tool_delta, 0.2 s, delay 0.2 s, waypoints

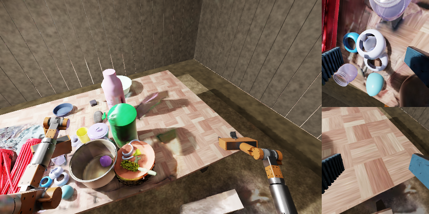R 397 755 539, 1 68 74, 100 -3 1, 88. L -569 791 402, -22 96 -19, 71 29 65, 87. Base. Camera 885, 0 68 73, 100 0 0

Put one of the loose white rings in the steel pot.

L498494550500500500501 B500500500
